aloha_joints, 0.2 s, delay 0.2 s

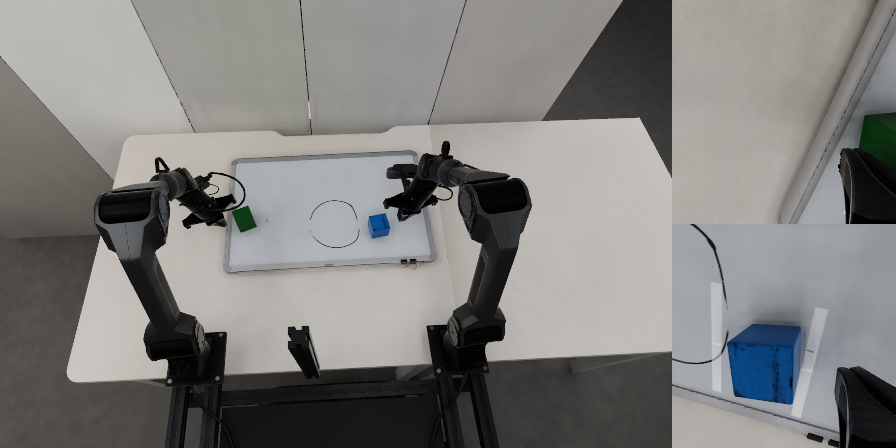R joints 4 112 -64 16 46 -14, 338 -208 69, -5 22 -98, 16 -96 -22, 0. L joints 5 115 -61 -23 39 0, 348 279 57, 6 -21 -98, 39 -90 22, 0. Camera -158 -10 998, 46 -2 -89, -4 -100 0
[0.085, 2.002, -1.060, -0.395, 0.684, -0.006, 0.00, 0.067, 1.956, -1.110, 0.278, 0.797, -0.252, 0.00]

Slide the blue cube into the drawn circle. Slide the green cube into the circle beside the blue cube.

[-0.039, 2.106, -1.158, -0.386, 0.671, 0.000, 0.00, 0.136, 2.033, -1.068, 0.318, 0.680, -0.230, 0.00]
